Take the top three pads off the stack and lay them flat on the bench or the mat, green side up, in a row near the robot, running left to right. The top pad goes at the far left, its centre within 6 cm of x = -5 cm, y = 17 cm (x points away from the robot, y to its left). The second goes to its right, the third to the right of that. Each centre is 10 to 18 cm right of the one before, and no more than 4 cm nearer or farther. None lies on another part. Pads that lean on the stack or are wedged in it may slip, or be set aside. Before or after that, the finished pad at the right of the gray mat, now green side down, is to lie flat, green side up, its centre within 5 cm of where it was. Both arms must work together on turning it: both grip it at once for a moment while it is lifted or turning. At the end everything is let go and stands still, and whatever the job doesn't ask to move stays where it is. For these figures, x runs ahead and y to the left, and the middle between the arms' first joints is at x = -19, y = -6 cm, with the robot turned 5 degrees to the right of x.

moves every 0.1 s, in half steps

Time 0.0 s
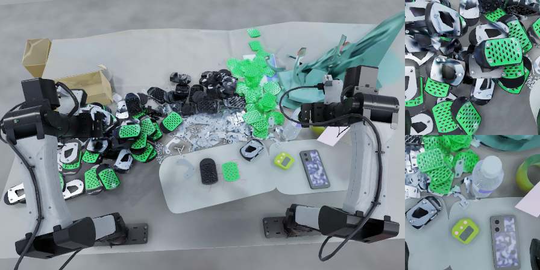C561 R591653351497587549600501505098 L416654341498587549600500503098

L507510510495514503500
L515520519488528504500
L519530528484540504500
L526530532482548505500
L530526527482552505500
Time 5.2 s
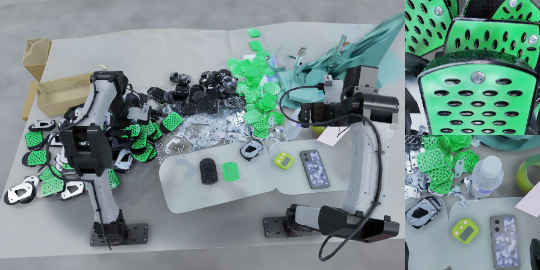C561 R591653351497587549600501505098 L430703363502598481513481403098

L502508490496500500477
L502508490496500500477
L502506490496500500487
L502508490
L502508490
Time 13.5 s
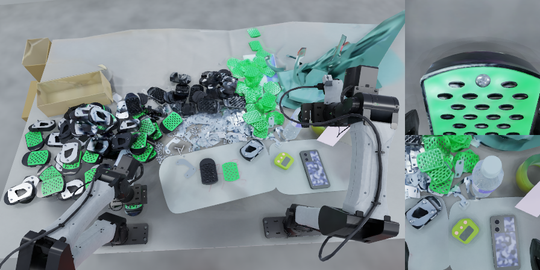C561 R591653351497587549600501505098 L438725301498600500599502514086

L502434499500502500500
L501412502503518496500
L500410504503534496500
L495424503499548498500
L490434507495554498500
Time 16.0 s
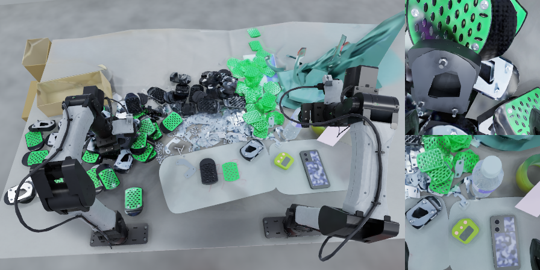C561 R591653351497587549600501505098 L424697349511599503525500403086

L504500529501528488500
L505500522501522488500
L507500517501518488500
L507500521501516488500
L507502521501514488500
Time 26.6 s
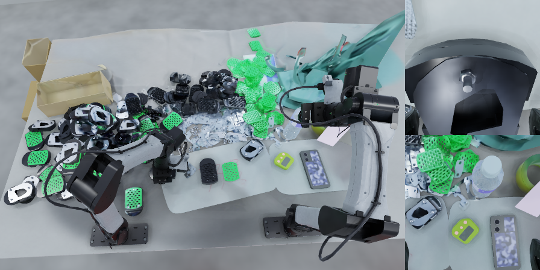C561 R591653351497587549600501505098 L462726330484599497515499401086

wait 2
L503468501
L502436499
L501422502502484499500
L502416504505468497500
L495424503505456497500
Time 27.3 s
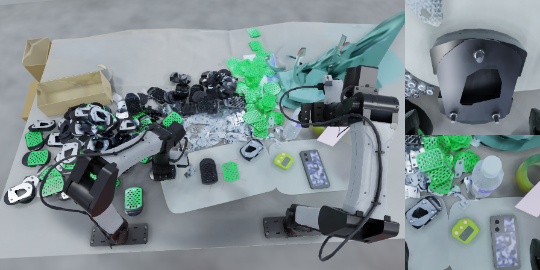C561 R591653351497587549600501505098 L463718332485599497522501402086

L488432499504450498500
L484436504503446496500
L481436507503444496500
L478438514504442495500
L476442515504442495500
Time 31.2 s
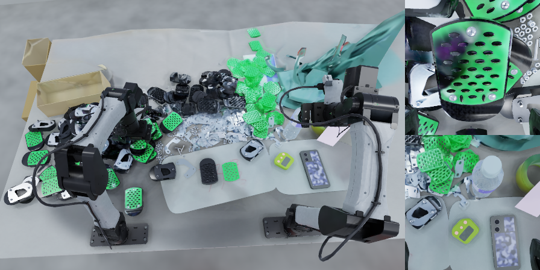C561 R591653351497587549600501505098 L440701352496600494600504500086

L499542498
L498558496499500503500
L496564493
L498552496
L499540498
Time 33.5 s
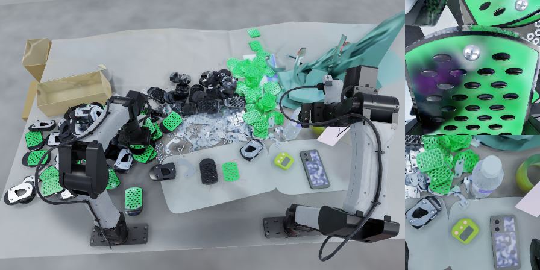C561 R591653351497587549600501505098 L440710351495600493600505500065

L501432502
L498454496
L497474490
L498478492
L499478498
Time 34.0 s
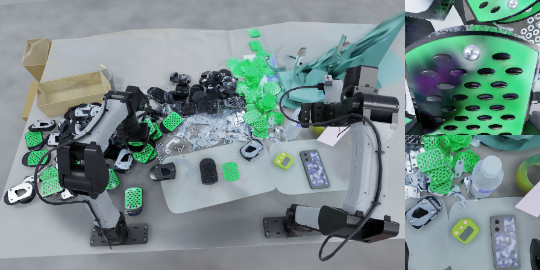C561 R591653351497587549600501505098 L440705351495600492600505500065

L500478500
L501478502
L500482504
L500488504
L499496503
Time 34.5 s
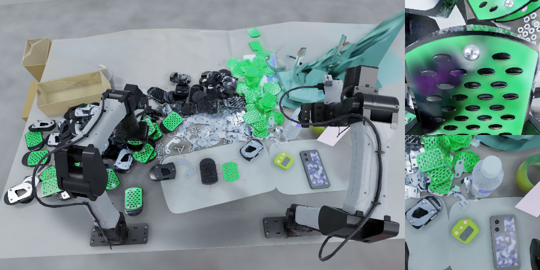C561 R591653351497587549600501505098 L440702351495600494600505500065

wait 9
L516502474
L530502449502498499490
L529502447
L535500437504494498490
L537502436503490496490
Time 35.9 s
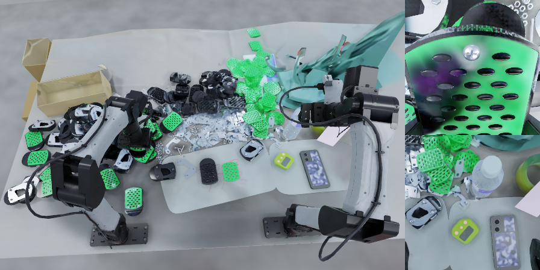C561 R591653351497587549600501505098 L444702343495600495600505500065

L543508422501488497490
L548510419502488495490
L548510419503486494490
L546514420502486495490
L547518421502484495490
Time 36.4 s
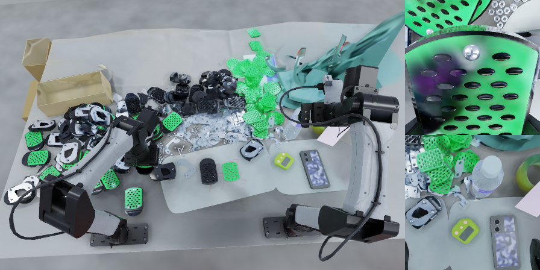C561 R591653351497587549600501505098 L453702327496600497600504502065

L549524421502484495490
L546526420501484493490
L545530422501482493490
L545534425501482493490
L545538425500480496490
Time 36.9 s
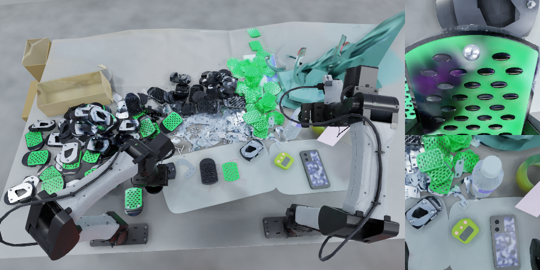C561 R591653351497587549600501505098 L462706311498600499600502505065

L537554436500480496490
L529562451500480496490
L521564467500482496490
L519556476502484495490
L518538486502488495490
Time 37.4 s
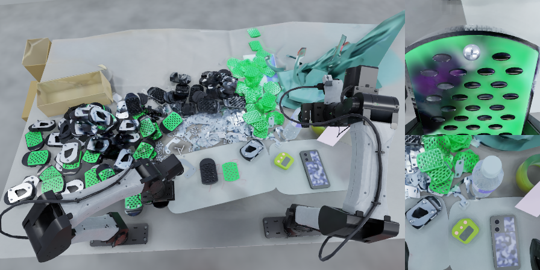C561 R591653351497587549600501505098 L466715302499600500599501511065

L512534494500490496490
L507534496500494496490
L502538495
L498538492
L500536491
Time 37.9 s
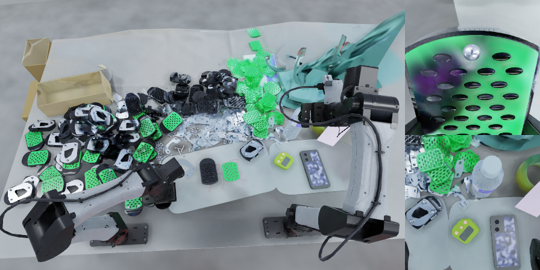C561 R591653351497587549600501505098 L467719302502600502599498514065

L500536491
L497530490495498503490
L497526490495498503490
L497522490
L496524488495498503490
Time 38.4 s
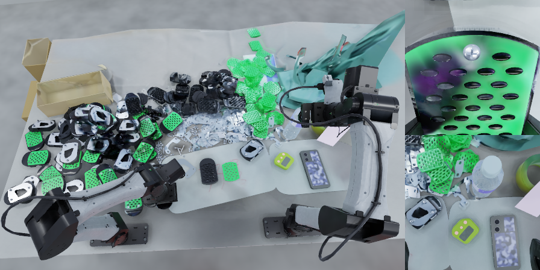C561 R591653351497587549600501505098 L468722303502600502599497514065

L494524488495498503490
L494524488493498504490
L494522488495500503490
L494520488495500503522
L494518488495500503522
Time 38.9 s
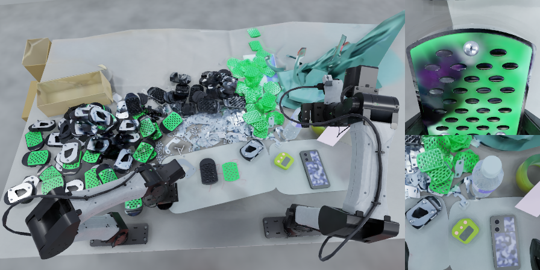C561 R591653351497587549600501505098 L468723303502600502599497514077

L494516488495500503517
L494516488493500504500
L494516488493500504500
L495512491
L497506495
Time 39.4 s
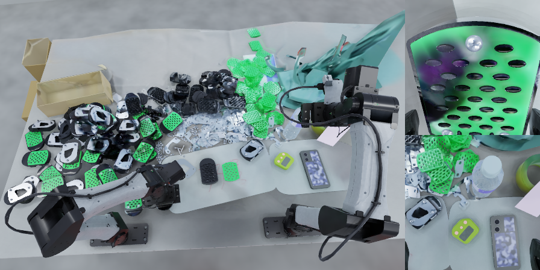C561 R591653351497587549600501505098 L467725301501600500599499514086

hold
hold
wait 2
R472512499495510503500 L498470501
R444524497488518504500 L496442505
R441528495487520505500 L497434506
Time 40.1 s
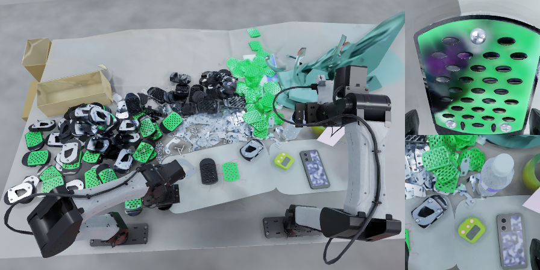C561 R585655351495588547600503504098 L467722301500600499599500514086

R444532493485530506500 L490428528504512498500
R447538494482538505500 L471436540500522500500
R435544493479542504500 L458436553499530503500
R456540493481534503500 L467450540499528503500
R462542493482538500500 L467462544499534503500
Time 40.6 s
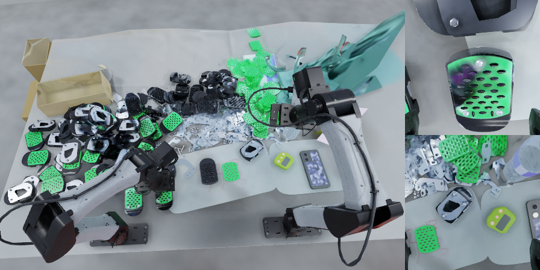C561 R571660351497592540599507491098 L464711310502600501600498506086

R460544492482540500500 L460474552497538504500
R440550488480540501500 L451474570499538503500
R457542491482534500500 L466478556503534501500
R468550494482536500500 L469476557502538499500
R469558496482538500500 L464476561503540501500
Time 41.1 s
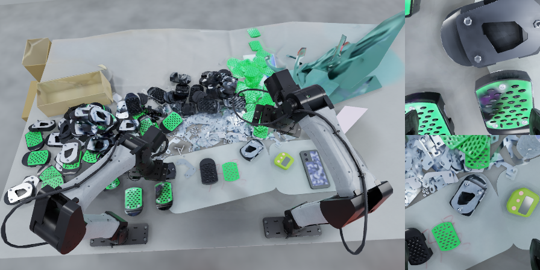C561 R560667350500595531596509473098 L456709320501600499599499489086

R457570495479538499500 L454472580503540501500
R465556498486530498500 L466476560503532501500
R475562504487530500495 L465482559503536501500
R480568506488534502495 L462490560501538502500
R474584507483534502500 L452492577503538501500
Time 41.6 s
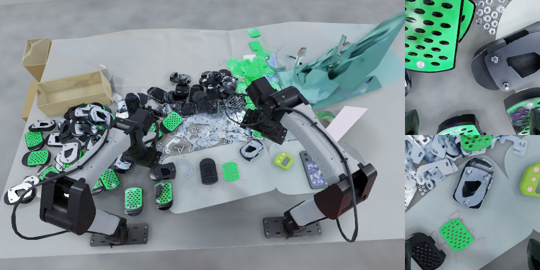C561 R553679350503598520589506456094 L449707333501600498596498472086

R476568506487526500500 L464492561503530501500
R481570507486526503500 L474496550504526500500
R488574506487528505500 L478498545504524500500
R492590506483532507500 L473502552506520499500
R493574504484524504500 L478500545507514501500
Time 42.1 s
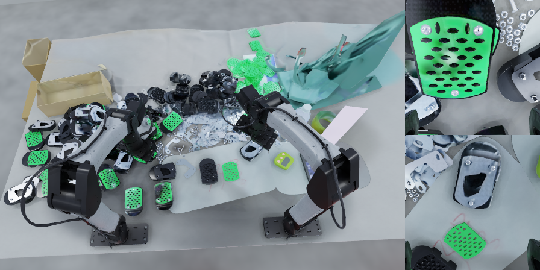C561 R550694351503599510582503442094 L444709341501600496592498460086

R497572508487526505500 L485496532507510501500
R498566510487526505500 L493490522507508501500
R503572505486526503500 L495488521507504501500
R503570505486524503500 L494488519507502501500
R503554501488518502500 L494488519506502499500
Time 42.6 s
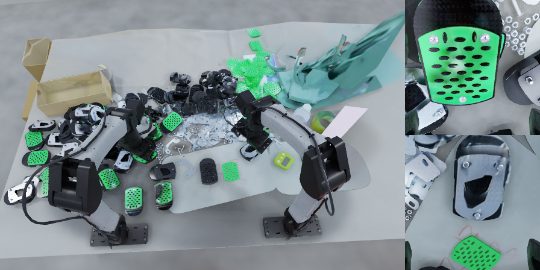C561 R549706354501600504573502432094 L443709343501600498590499457086

R503542501492514502500 L495492516
R504536498493510499500 L494496510
R506536495492506497500 L497500504
R508536494492506497500
R510534493492504497500
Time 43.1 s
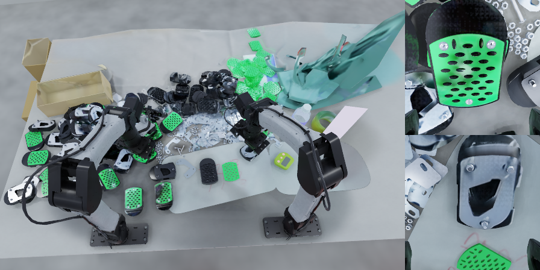C561 R548711355499600504571503429094 L443708344501600499590499456086

R510534493492506497500
R511532494492504497500
R510530493491504496500
R511524490491504496500
R510518488491504496500
